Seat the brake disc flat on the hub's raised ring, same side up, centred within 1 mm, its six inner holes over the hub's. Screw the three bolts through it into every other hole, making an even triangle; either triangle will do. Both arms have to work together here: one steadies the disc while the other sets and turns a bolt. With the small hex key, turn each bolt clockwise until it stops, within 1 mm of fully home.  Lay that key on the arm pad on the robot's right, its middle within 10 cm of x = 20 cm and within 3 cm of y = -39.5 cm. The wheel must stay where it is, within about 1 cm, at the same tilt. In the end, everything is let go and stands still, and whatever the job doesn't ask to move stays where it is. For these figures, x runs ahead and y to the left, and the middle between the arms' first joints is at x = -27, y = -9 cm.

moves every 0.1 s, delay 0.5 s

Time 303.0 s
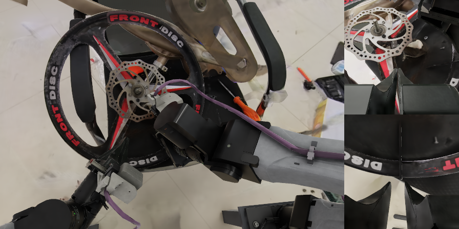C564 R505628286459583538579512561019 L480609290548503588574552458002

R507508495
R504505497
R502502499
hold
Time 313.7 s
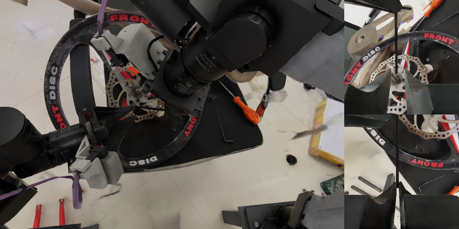C564 R505586294461591513533501594004 L487591297589511544520578441019

L509502504
L507504506
L506506507
L507505508499499502500
L508504507
L508504507
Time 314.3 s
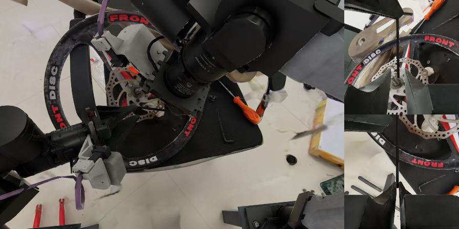C564 R505586294461591513533501594004 L490589297590511543519578441019

L508505506
L505505506
L503504505
L501504504
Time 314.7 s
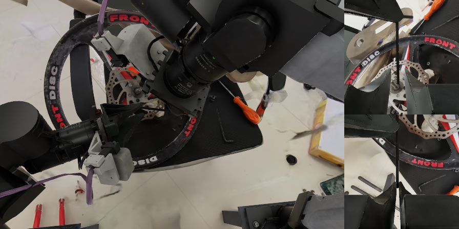C564 R505585294461591513533501594004 L492590299589512543518578440019

L501503503
L501503502
L501503502
L500503502
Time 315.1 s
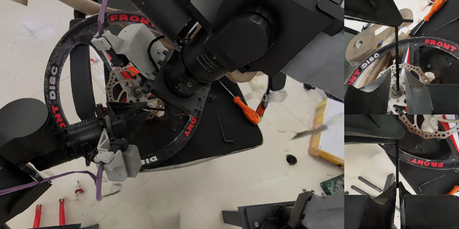C564 R505585294461591513533501594004 L494590300589513543518578440019

L500502501
hold
hold
hold
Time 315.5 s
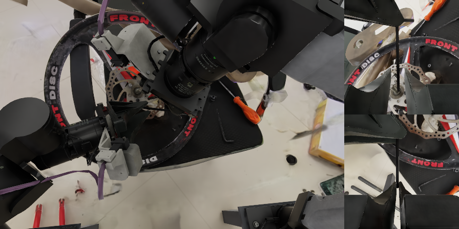C564 R505585294461591513533501594004 L494591300589513544518578440019

L500501500500500500481
L500500500500500500481
L500501500500500500493
hold
hold
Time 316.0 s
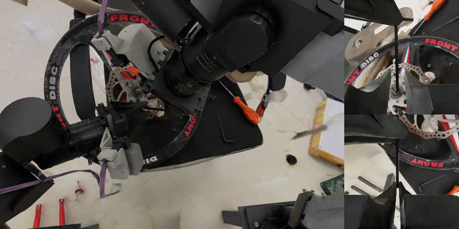C564 R505585294461591513533501594004 L494591300589513544518578440019

hold
hold
hold
hold
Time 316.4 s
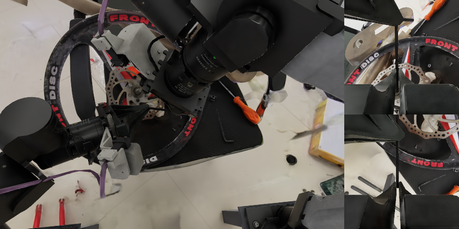C564 R505585294461591513533501594004 L494591301589513544518578440003

hold
R500500500500500500514
R500500500500500500514
R500500500500500500511
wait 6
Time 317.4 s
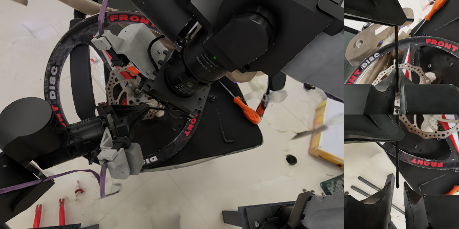C564 R505585294461591513533501594016 L494591301589512544518578441003

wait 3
R499502500502500506500
R499504500505500513500
R499504499506500517500
R499504496505499518500
R497506496504498518500
R497509495503498517500
R497510495503498517500
R497508494503498518500
R497508494503498518500
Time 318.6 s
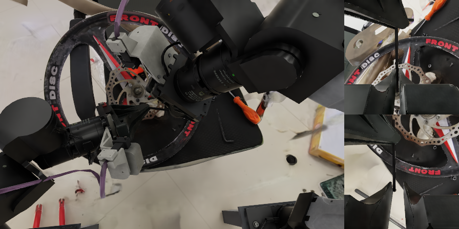C564 R505587295446581522534498594016 L494591301589512544518578441003

R497508494502498518500
R497509494502498518500
R497510493501498518500
R498509493498498511500
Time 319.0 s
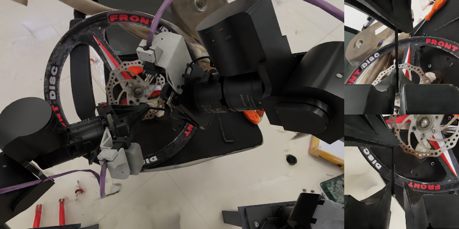C564 R505590296430566528534496594016 L494591301589512544518578441003

R498507493496498505500
R496502496496498503500
R495500497497499502500
R496500498498499502500
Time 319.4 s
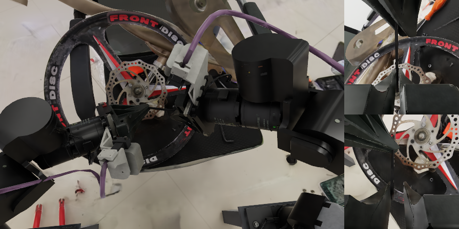C564 R505591296417546533534495594016 L494591301589512544518578441003

R496499498
R496500498
R498502498
R498502499
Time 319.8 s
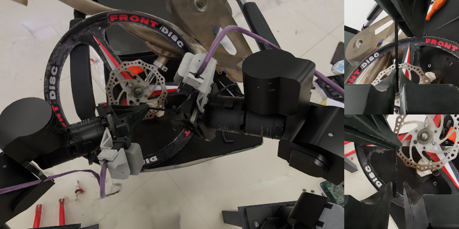C564 R505593295416544531534497594016 L494591301589513544518578440003

R499502499
R499503500
R499503500
R499502500
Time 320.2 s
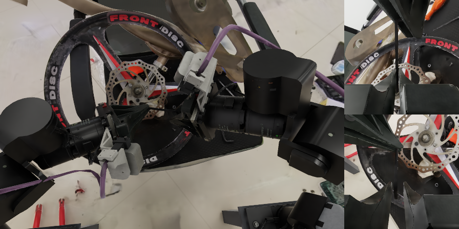C564 R504592294415543531533499594016 L494591301589513544518578440003

hold
hold
hold
R500500500500500500484
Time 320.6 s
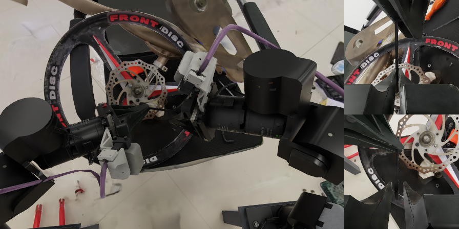C564 R504593294415543530533499594016 L494591301589513544518578440003

R500500500500500500484
R500500500500500500495
hold
hold
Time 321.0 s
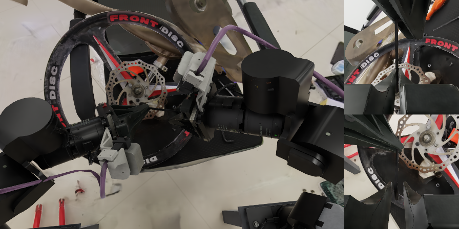C564 R504593294415543530533500594016 L494591301589513544518578440003

hold
hold
hold
hold
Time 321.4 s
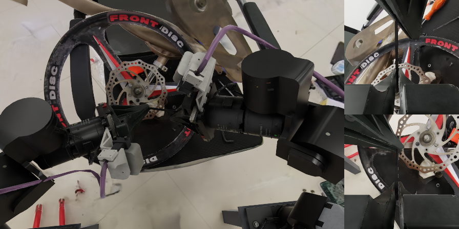C564 R504593294415543530533500594003 L494591301589513544518578441004

hold
L500500500500500500519
L500500500500500500519
L500500500500500500515
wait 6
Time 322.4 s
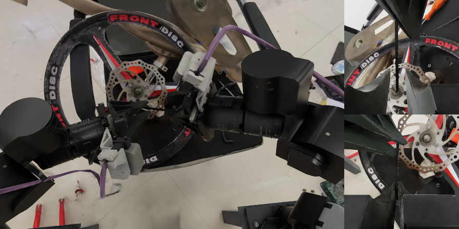C564 R504593294415543530533500594003 L494591301589513544518578441022

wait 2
L489498496
L481497492
L478494490
L486490492503501498500
L489492492502502499500
L489496492
L489494492
L491494492501503499500
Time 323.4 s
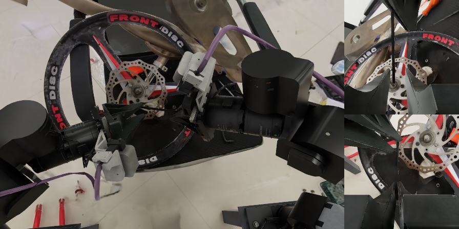C564 R504593294415543530533500594003 L489592299588514546519578440022

L492496493501503499500
L493496493
L493496492
L493496493
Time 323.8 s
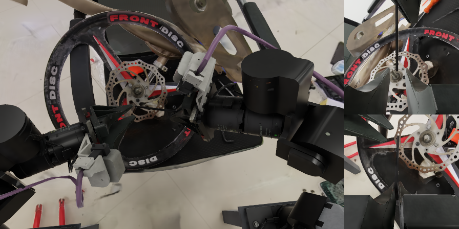C564 R504593294415543530533500594003 L485591297588514546519578440022

L496496495
L499497496
L500499497
L499499497
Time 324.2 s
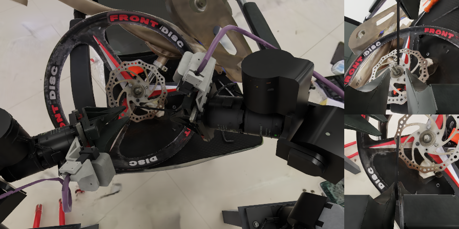C564 R504593294415543530533500594003 L483590296588513546519578440022

L499498497
L499498498
L500498498
hold
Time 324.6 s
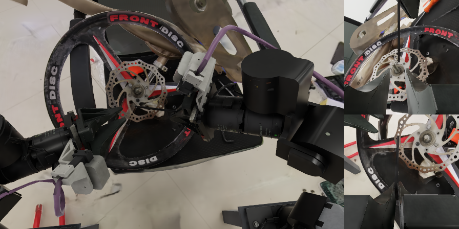C564 R504593294415543530533500594003 L482589295588513545519578441022

hold
hold
R499497501502500493498 L501507500498494497483
R498494501505499487498 L502513500496488494483
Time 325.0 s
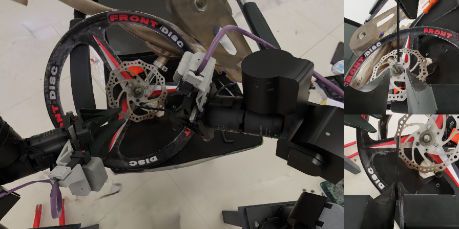C564 R504593294415543530533500594003 L482589295589512544518578441022

R495484506509499484498 L501520501493482491493
R492470513514499485498 L497522505490478490505
R492469516515499485498 L494524508489475490505
R493473517515499485498 L493525510488474490505
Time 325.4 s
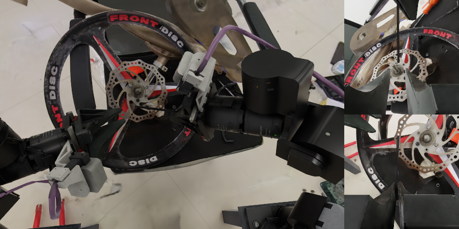C564 R505595293416546529533501594003 L482589294589511544519579441013

R494476516515498484498 L491526510488473490505
R495477516515497484498 L489526510488472489505
R494477516515496484498 L489526509488472489500
R494478516515496484498 L488527509488472490500
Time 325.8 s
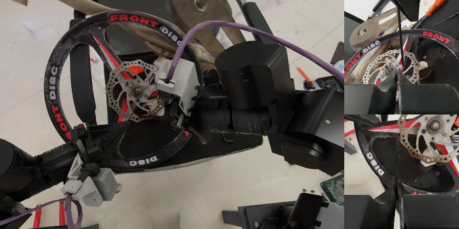C564 R504594292427563527528491596003 L484594292584505554533574442001

R494479515515495484498 L487527510489472490500
R494480515514495484498 L486527510490472489500
R494481514513495486498 L485525513492478493500
R494482514512496490498 L485522514494484496500
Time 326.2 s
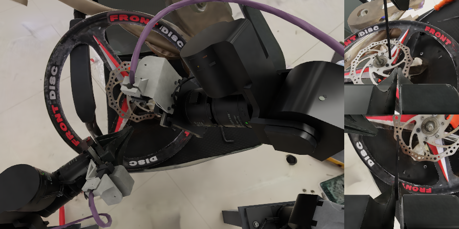C564 R503591294440574530520478595003 L485601293572502569552565444001

R496483512511497492498 L488513514497489497500
R496484510509497494498 L492510512498493497500
R496485508508498496498 L494507510498495498500
R496486508507498495498 L497505509499496498500
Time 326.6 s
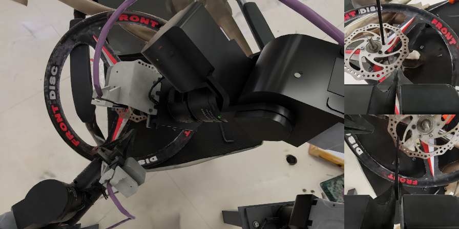C564 R502590296453582533508467594003 L483609295556503583568556452001

R496486507507497493498 L501502510499497498500
R494485508508497493498 L503501511499498498500
R494486508508497493498 L505498512500499497500
R495486508507498496498 L507497509500499497500
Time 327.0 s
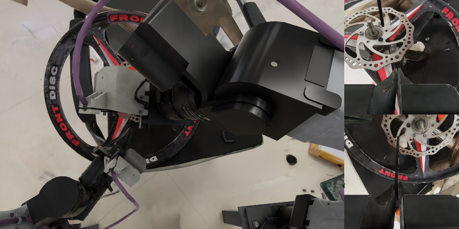C564 R502589298460584536501461592003 L480613298550504586572554456001

R496487507506499499498 L507497506500500497500
R497487506505499500498 L507495505501500496500
R497487504504500501498 L506495504500500496500
R496487504504500501498 L506495504500499497500
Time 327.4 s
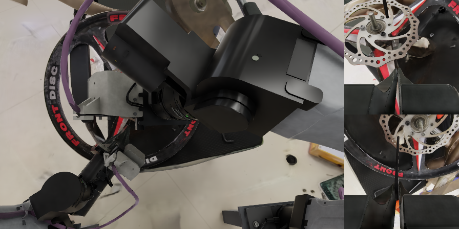C564 R501588299466586538494458591003 L479615300548505588572554457001

R496487504503500501498 L506495505500499497500
R497490503 L504494504501499497500
R499496502 L502497502
hold
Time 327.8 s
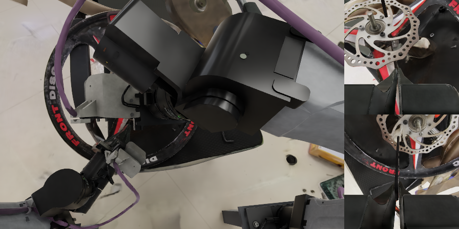C564 R501588300468586539492456590003 L479615301548505587572554457001

hold
hold
hold
hold
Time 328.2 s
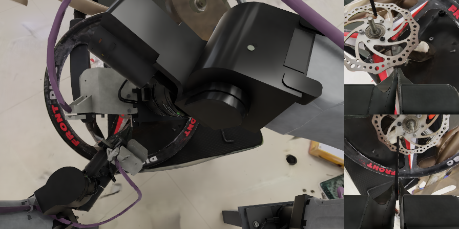C564 R500585300467585542493454588003 L481614301548504587573553457001

hold
hold
L499500502
L499499504
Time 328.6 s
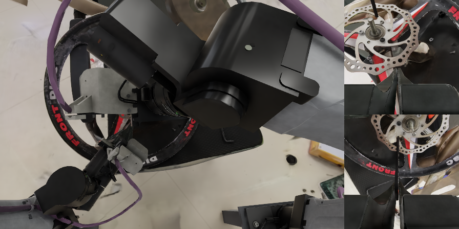C564 R500585301467585542492454588003 L481614302548504587574552457001

L499499503
hold
hold
hold
hold
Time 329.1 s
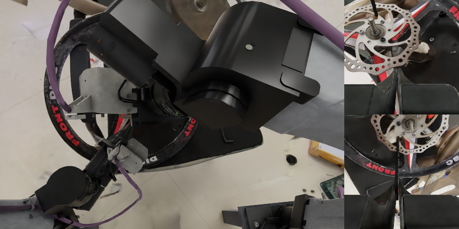C564 R500585301467585542492454588003 L481614302548503588574552457001

hold
hold
hold
L502499499
hold
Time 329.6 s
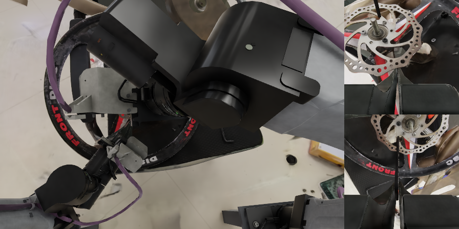C564 R500585301467585542492454588003 L480613303547503588575552458001

L502499497
L503500495
L503500496
L502500497
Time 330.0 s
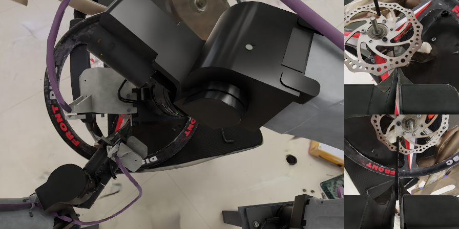C564 R500585301467585542492454588003 L480614303547504588574552458001

L501500497
L501500498
L501500498
L501500498
hold
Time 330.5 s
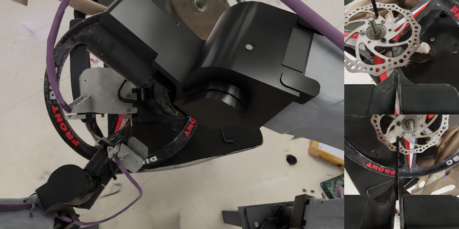C564 R500585301467585542492454588003 L481614302548504588574552457001

hold
L498502500
L498502500
L499503499
L499503499
L499502499
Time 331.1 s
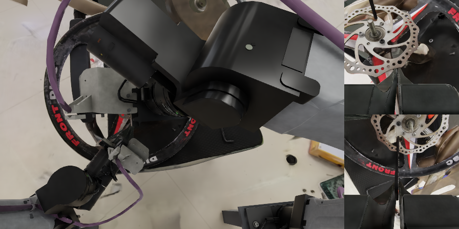C564 R500585301467585542492454588003 L482613302548503587574552457001

hold
hold
hold
hold
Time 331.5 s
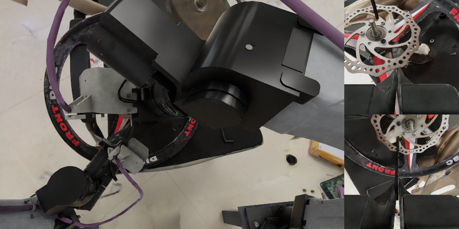C564 R500585301467585542492454588003 L481613302548503588574552458001

L498502501
L498502502
L498502502
L499502501
L499501501
L498501501
L498501501
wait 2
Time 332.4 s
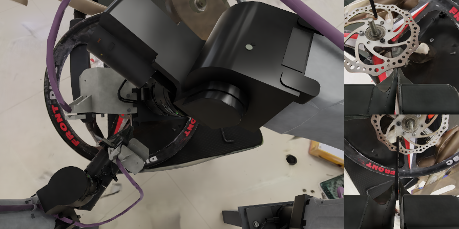C564 R500585301467585542492454588003 L481614302548503588574552458001

hold
hold
hold
hold
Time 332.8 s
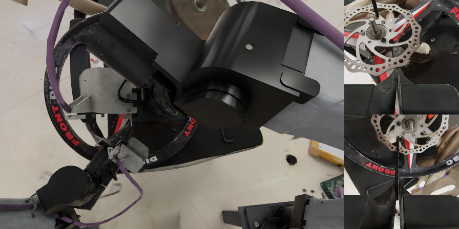C564 R500585301467585542492454588003 L481614302547503588575552458001

L501500501
hold
hold
L501498501
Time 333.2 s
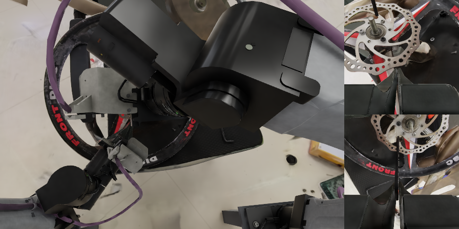C564 R500585301467585542492454588003 L481614302548504588574552458001

L501498501
L501498501
L501498501
L501498501
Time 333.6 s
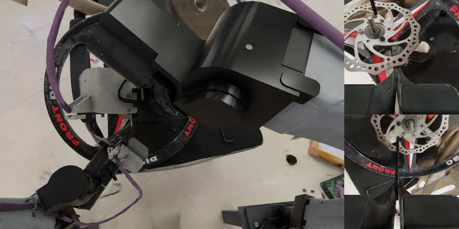C564 R500585301467585542492454588003 L481615302548504588574552457001

L501498501
L501498501
L501498501
L501498501
L501498501
L501497501
L501497501
L501497501
L501497500
L500498500
L500498500
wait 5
L501499499
L503498499
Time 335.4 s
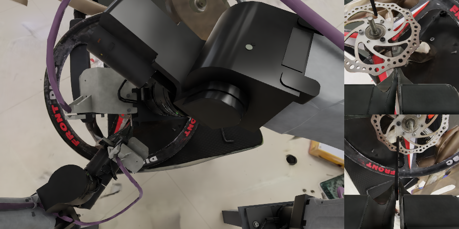C564 R500585301467585542492454588003 L481614302548504588574552458001

L502499499
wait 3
L500500500
L500500501
hold
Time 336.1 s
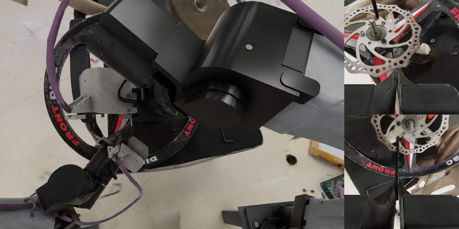C564 R500585301467585542492454588003 L481614303548503588574552458001

hold
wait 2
R498506504 L500500500
R497510507500501501498
R497513508 L499500499
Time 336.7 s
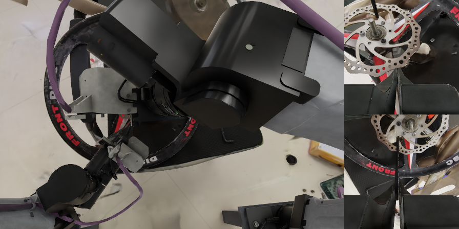C564 R500585301467585542492454588003 L481614303548504588574552458001

R499519507498502498498
R502523506497502497498
R502525506497502497498
R504522506498502497498
R504522506498502497498
R504523507497502496498
R505523507497502496498
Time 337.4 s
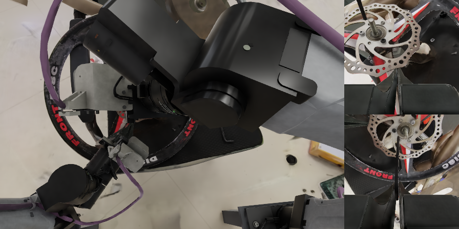C564 R497585302464583543494452587003 L481614303548504588574552458001

R506521506497502496498
R506518504498502497498
R507516504498502497498
R507516503498502497498
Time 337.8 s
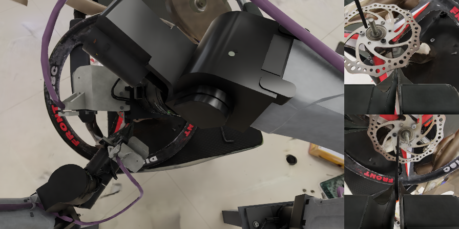C564 R496587303463583543494452588003 L481614303548504588574552458001

R507515503498502497498
R507515503498502497498
R506512503498501497498
R503507502
